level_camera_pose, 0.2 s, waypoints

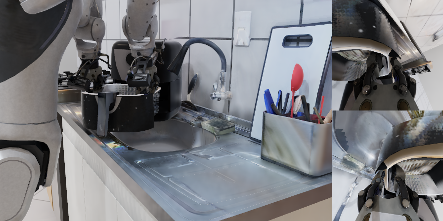R -63 200 1076, 8 99 11, -96 5 26, 16. L -268 200 1137, -5 96 28, -95 -13 27, 17. Camera 320, 0 22 98, 100 0 0
R484550519508599511404505526016 L433550534495596528405487527017

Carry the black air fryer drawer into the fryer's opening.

R481550528507599511405503531000 L433549548496596528406487531000
